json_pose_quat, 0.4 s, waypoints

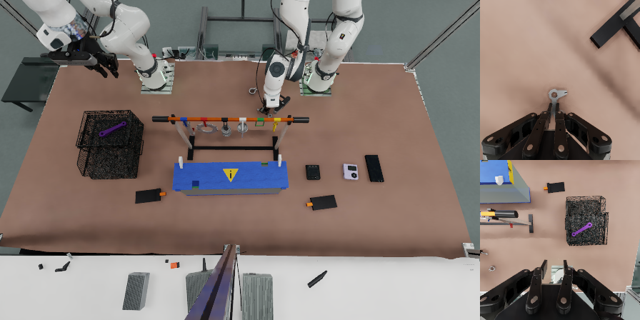R 322 -480 438, 0 0 -100, -1 -100 0, 40. L 216 187 14, 0 0 -100, 72 -69 0, 11. Camera 868 27 1050, -31 0 -95, -1 100 0
{"right": {"position": [0.322, -0.480, 0.438], "rotation": [0.000, 1.000, -0.003, -0.002], "gripper": 0.040}, "left": {"position": [0.216, 0.187, 0.014], "rotation": [0.000, -0.920, -0.392, 0.002], "gripper": 0.011}}

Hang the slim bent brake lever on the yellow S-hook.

{"left": {"position": [0.217, 0.189, 0.062], "rotation": [0.000, -0.919, -0.394, -0.004], "gripper": 0.000}}
